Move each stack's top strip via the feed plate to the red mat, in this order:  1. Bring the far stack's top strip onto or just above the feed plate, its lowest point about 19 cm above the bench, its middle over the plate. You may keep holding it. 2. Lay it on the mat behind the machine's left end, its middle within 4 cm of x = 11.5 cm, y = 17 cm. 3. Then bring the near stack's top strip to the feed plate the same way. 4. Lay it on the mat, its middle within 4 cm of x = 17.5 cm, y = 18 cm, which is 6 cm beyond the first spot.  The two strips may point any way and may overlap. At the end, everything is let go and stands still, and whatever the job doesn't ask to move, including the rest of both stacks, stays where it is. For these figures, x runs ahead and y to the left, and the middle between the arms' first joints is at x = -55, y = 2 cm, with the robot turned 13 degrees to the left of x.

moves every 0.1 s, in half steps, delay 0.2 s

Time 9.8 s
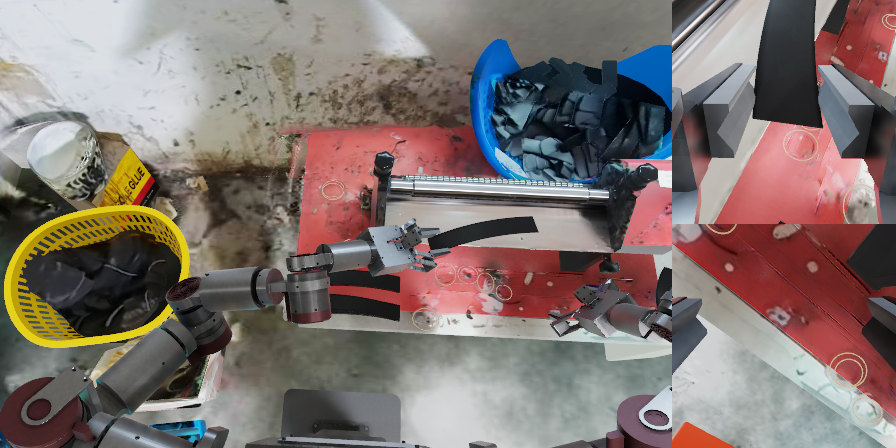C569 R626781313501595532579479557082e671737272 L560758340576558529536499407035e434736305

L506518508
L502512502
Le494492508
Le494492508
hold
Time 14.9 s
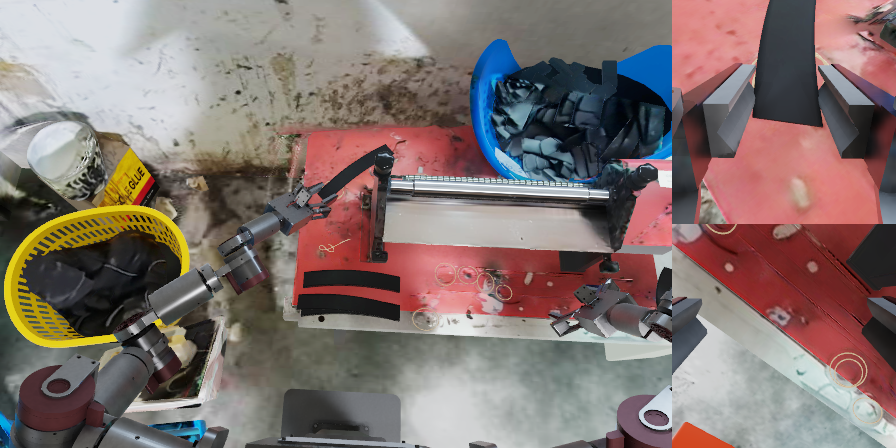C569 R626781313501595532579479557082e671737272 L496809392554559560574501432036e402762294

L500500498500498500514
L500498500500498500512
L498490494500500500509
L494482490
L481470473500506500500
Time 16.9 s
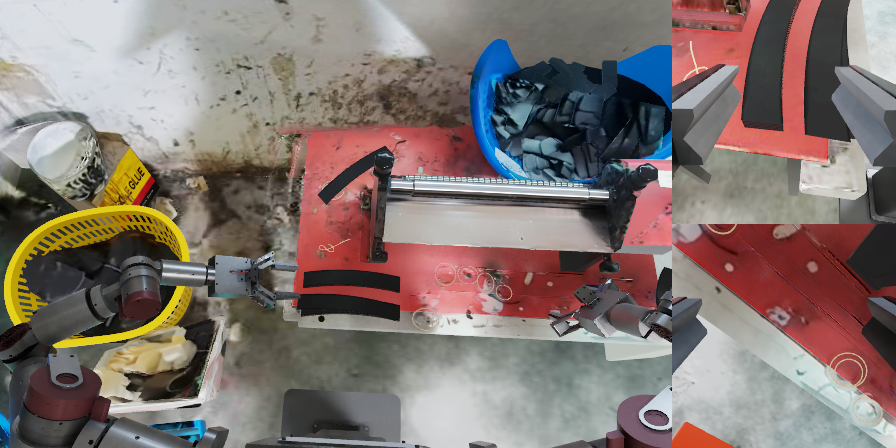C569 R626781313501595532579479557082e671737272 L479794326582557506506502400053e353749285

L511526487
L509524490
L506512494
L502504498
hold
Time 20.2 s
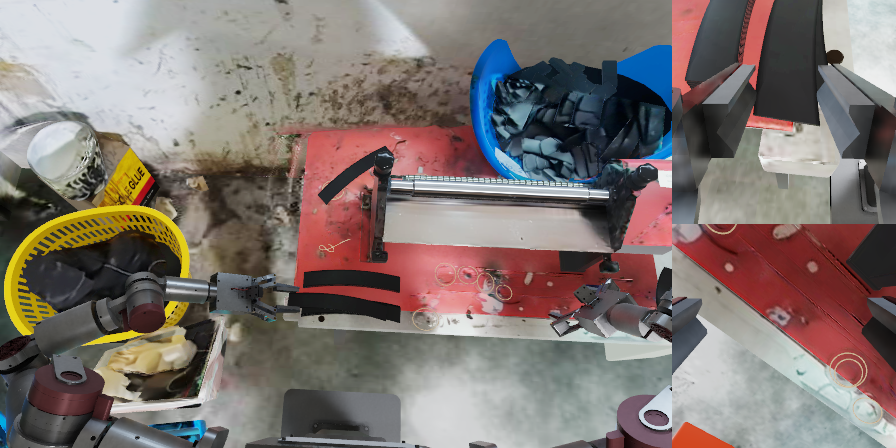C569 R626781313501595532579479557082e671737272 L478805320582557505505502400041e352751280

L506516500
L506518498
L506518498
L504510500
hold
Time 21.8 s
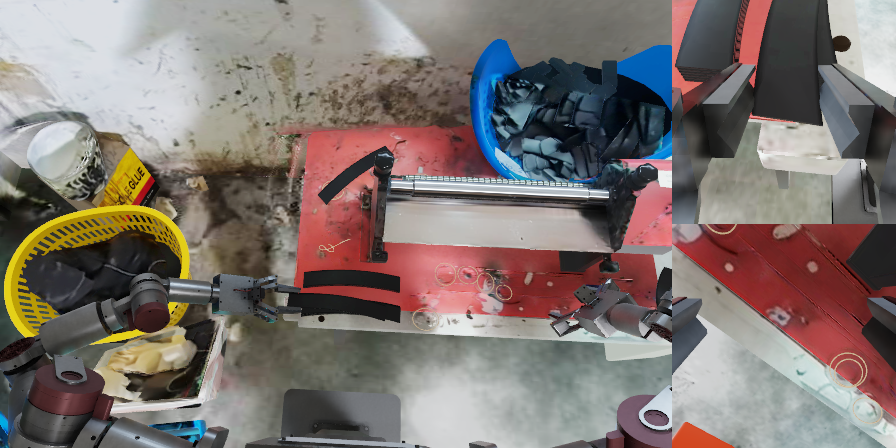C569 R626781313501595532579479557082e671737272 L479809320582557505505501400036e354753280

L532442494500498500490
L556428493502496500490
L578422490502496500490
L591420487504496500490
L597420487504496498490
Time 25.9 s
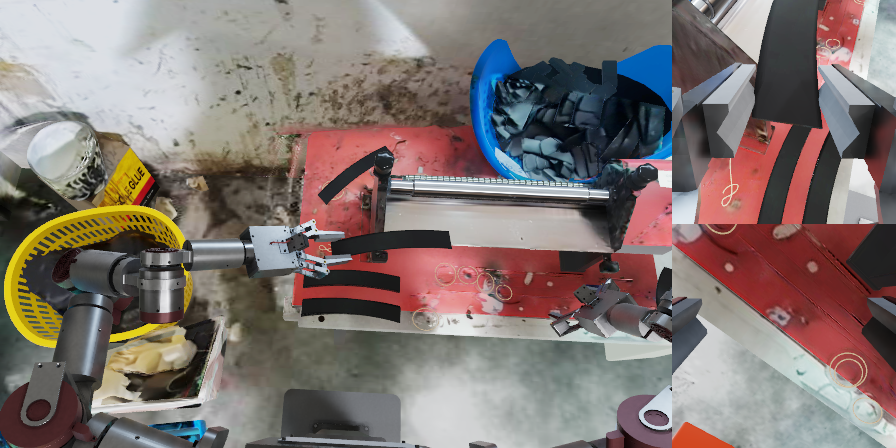C569 R626781313501595532579479557082e671737272 L498743332579557522526502403036e378731313

L368504506498500500490e392514431
L379518518
L383528532496492500490
L408546547496484500490
L431560559498480502490
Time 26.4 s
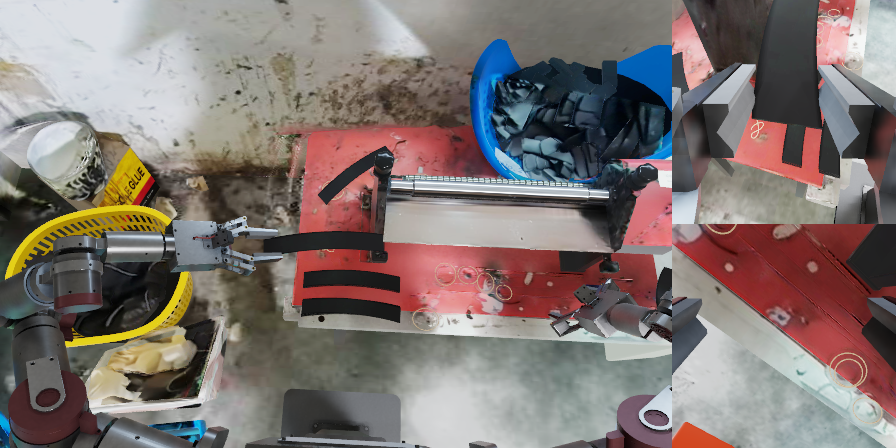C569 R626781313501595532579479557082e671737272 L466744335580556521524501403036e352734298

L464574574498474502490
L488584587498468500490
L510586588498468500490e540558498
L524586587498470502490e561564509
L540578586500474500490
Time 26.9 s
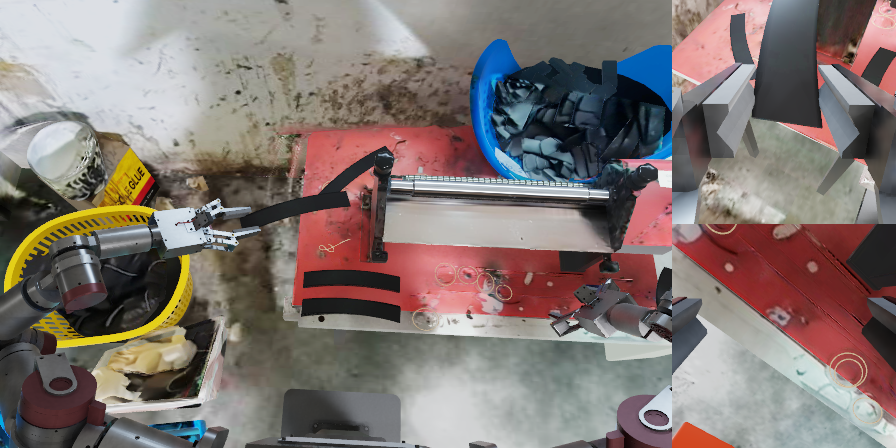C569 R626781313501595532579479557082e671737272 L457762357571557541549501413036e349740288

L548574588500478500490
L558570587500482500490
L566562587500484500490
L574556584500488502490
L582548582500494502490
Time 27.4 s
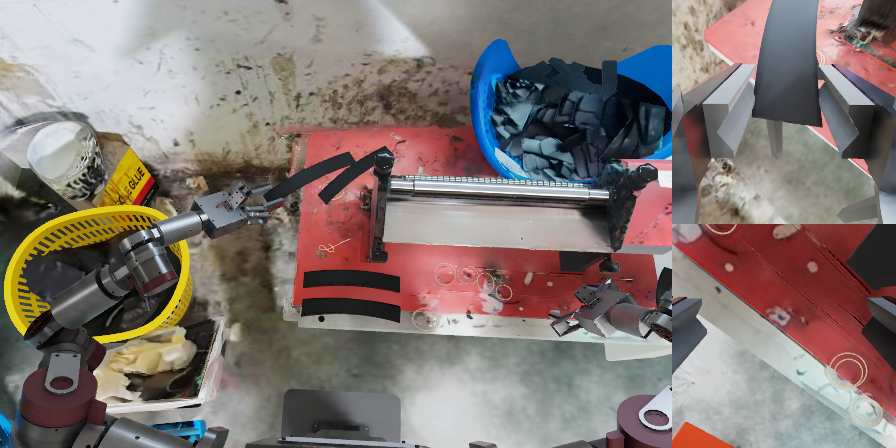C569 R626781313501595532579479557082e671737272 L468783381560558554567500426036e369752294

L588544580
L586546578500498500490
L577548566
L569550555500498500490
L544544536
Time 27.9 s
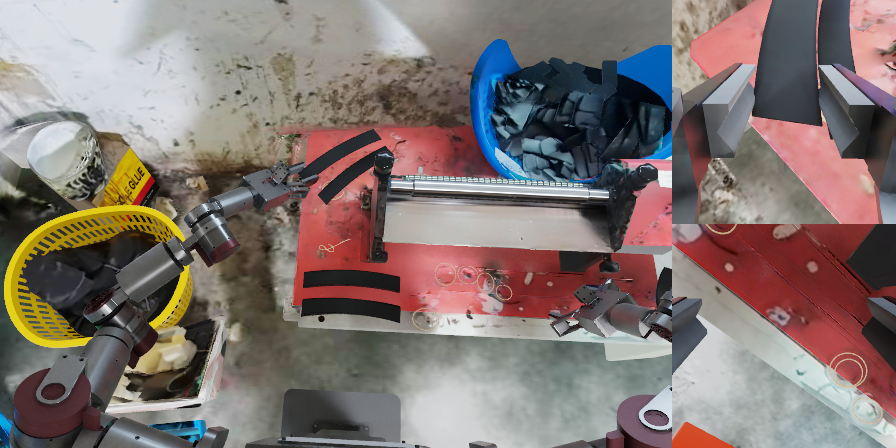C569 R626781313501595532579479557082e671737272 L488798402557560556570501428036e393752304

L529534517
L516526507
L508520502
L504510500
hold
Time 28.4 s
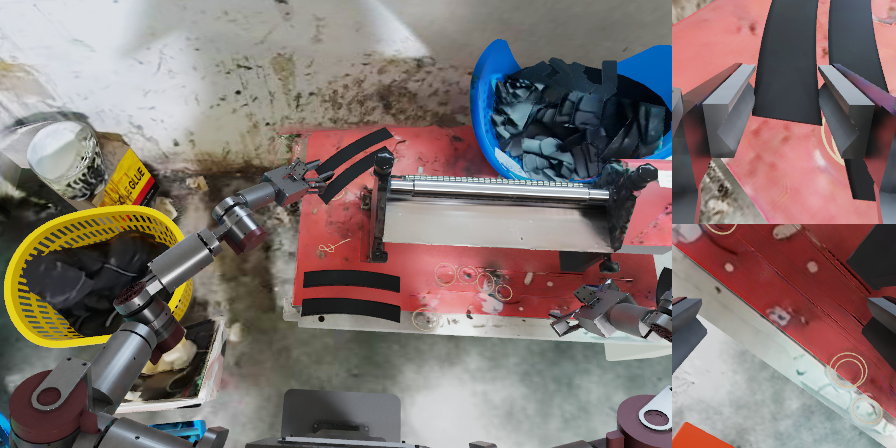C569 R626781313501595532579479557082e671737272 L495808408557560557570501429036e405750306

hold
hold
hold
L500500500500500500514
L500498500500500500512
L496488496500500500509
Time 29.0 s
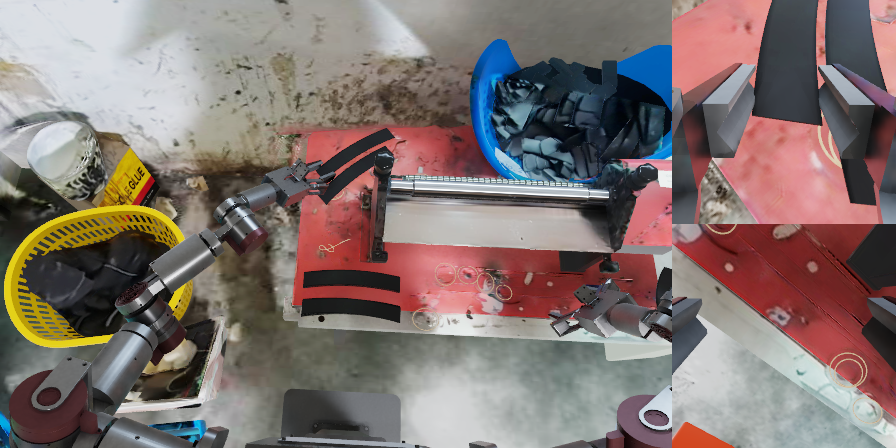C569 R626781313501595532579479557082e671737272 L495808408557560557570501429037e405750306

L492480492
L477460481500500500506
L464444470500500500506
L454444466500500502510
L450448464500500502507
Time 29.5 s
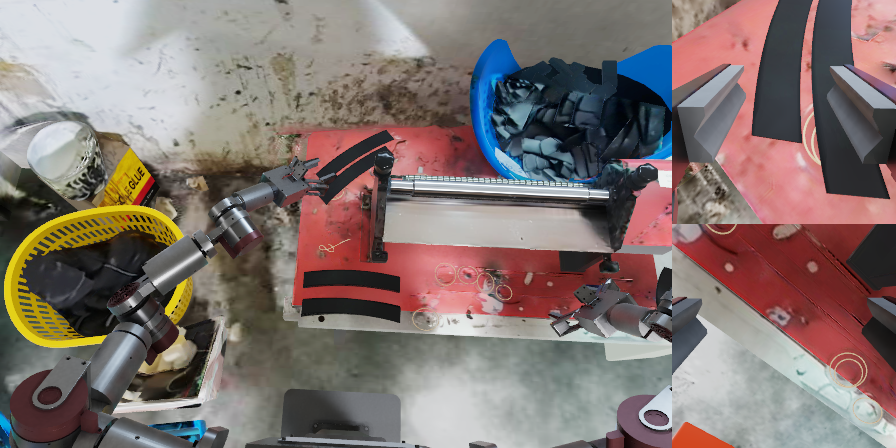C569 R626781313501595532579479557082e671737272 L493799403558559556570500428051e399751305

L465462474500498500506
L477478483
L488492493
L496500498
hold
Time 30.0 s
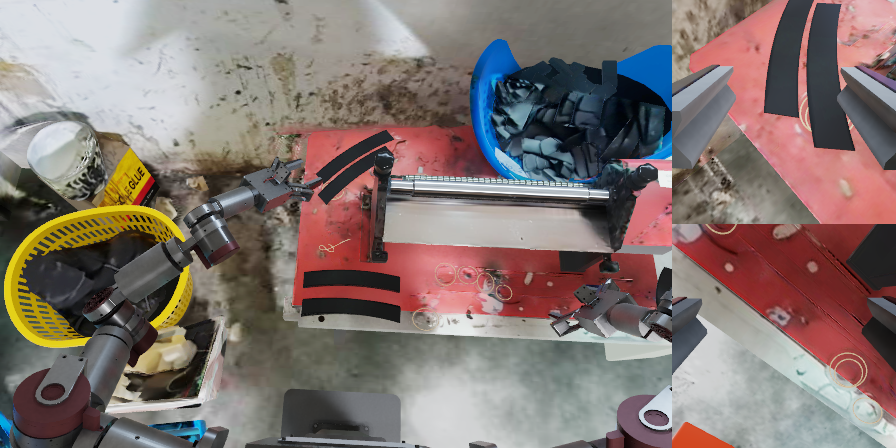C569 R626781313501595532579479557082e671737272 L485790397558559557570500429059e390752303

hold
hold
hold
hold
hold
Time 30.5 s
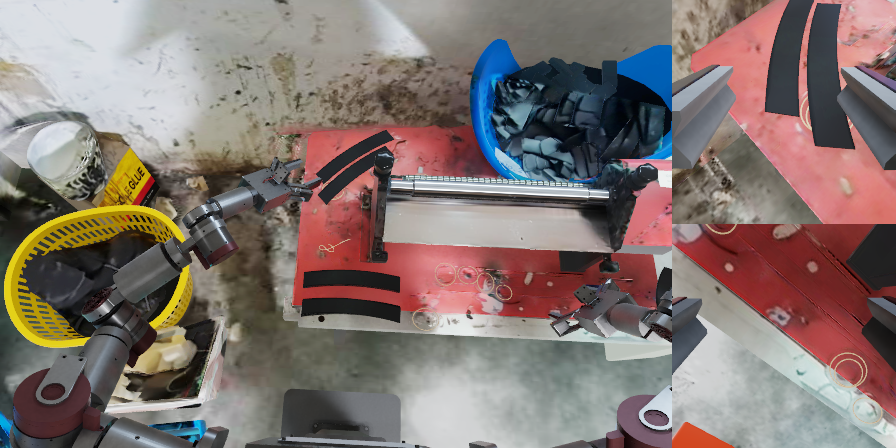C569 R626781313501595532579479557082e671737272 L485790397557559557570500429059e389752303

hold
hold
hold
hold
hold
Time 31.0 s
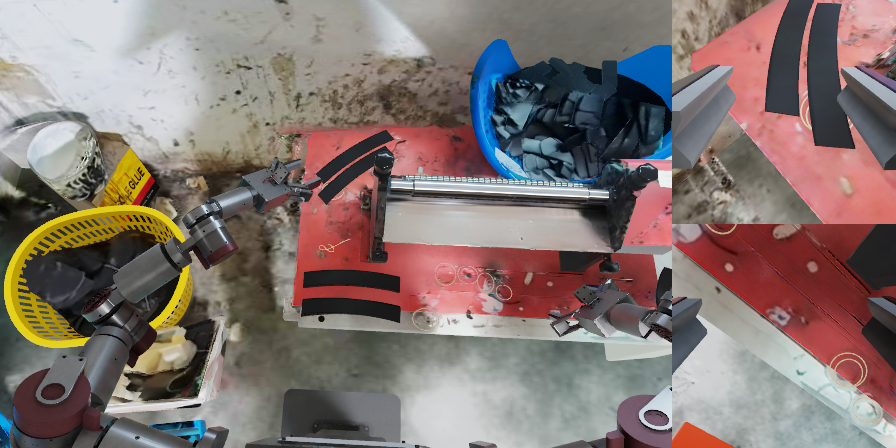C569 R626781313501595532579479557082e671737272 L485790397557559557570500429059e389752303

hold
hold
hold
hold
hold
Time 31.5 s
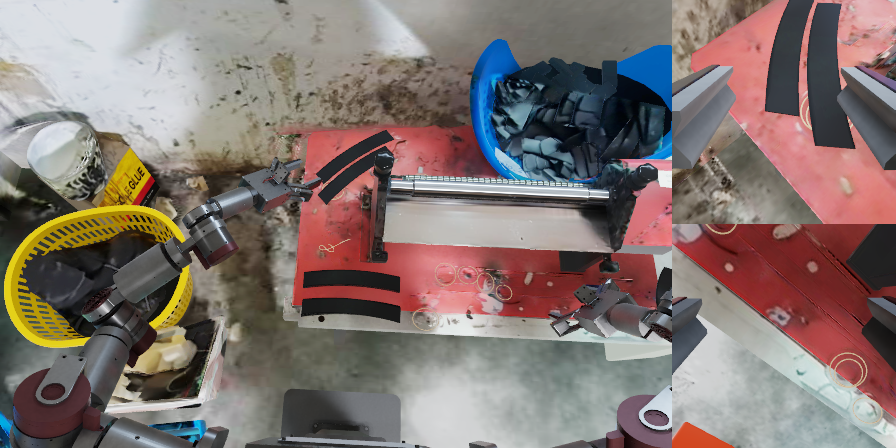C569 R626781313501595532579479557082e671737272 L485790397557559557570500429059e389752303

done
